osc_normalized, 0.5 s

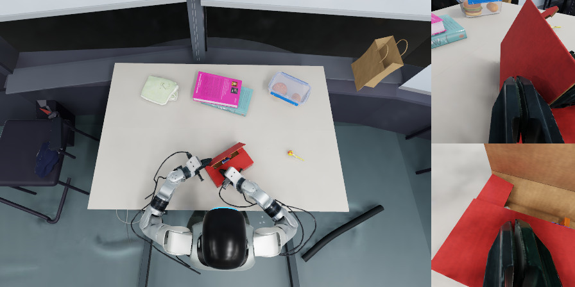R 280 -2 61, 53 74 -42, 81 -59 -1, 0. L 317 51 117, 53 -82 -22, -84 -55 1, 0. Camera 57 32 1079, 33 -1 -94, 2 -100 1

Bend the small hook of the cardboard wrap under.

[-0.014, -0.008, 0.139, -0.004, 0.004, 0.000, 1.00, -0.204, 0.244, 0.068, 0.001, -0.011, 0.039, 1.00]
